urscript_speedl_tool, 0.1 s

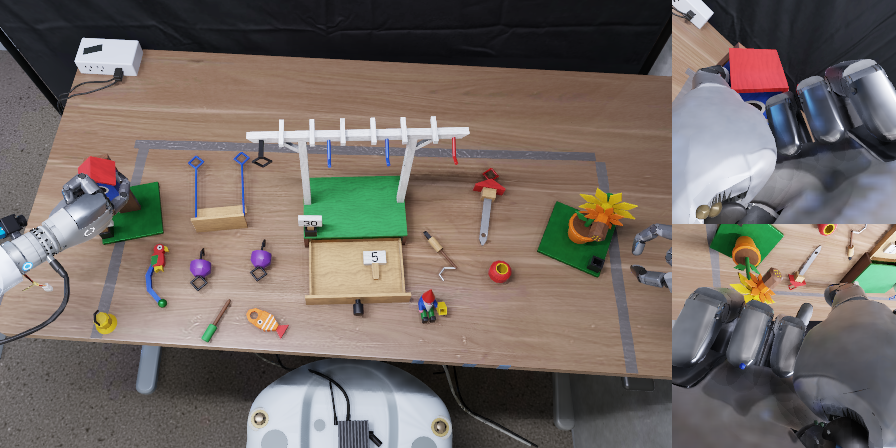R 468 852 349, -51 85 15, -35 -4 -94, 21, tips -45 -151 233, -41 -177 233, -20 -146 137, 1 -146 132, 19 -154 122. L -434 929 540, -18 18 97, 98 -3 19, 49, tips -39 141 235, -39 202 236, -8 146 136, 12 148 131, 31 153 121. Camera 1133, 0 90 43, 100 0 0

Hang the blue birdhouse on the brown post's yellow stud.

speedl(in_tool([0.000, 0.000, 0.000, 0.00, 0.00, 0.00]), a=5) # right
rq_move(196) # right
set_thumb([0.000, 0.000, 0.000]) # right
set_index([0.000, 0.000, 0.000]) # right
set_middle([0.000, 0.000, 0.000]) # right
set_ring([0.000, 0.000, 0.000]) # right
set_little([0.000, 0.000, 0.000]) # right
speedl(in_tool([0.005, -0.003, 0.018, 0.00, 0.00, 0.00]), a=5) # left
rq_move(245) # left
set_thumb([0.000, 0.000, 0.000]) # left
set_index([0.000, 0.000, 0.000]) # left
set_middle([0.000, 0.000, 0.000]) # left
set_ring([0.000, 0.000, 0.000]) # left
set_little([0.000, 0.000, 0.000]) # left
